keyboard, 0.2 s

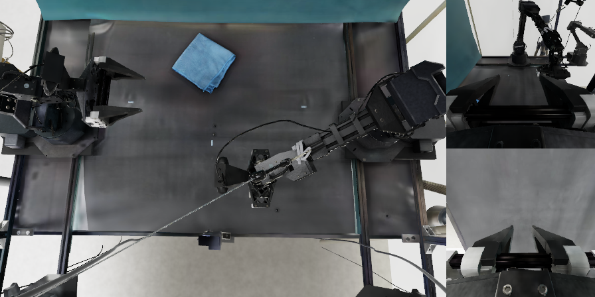R 99 873 97, 3 100 1, 1 -1 100, 29. L -190 631 266, 100 1 -3, -3 -1 -100, 69. Camera 925, 0 98 22, 100 0 0

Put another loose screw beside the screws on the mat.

R> d15 s20
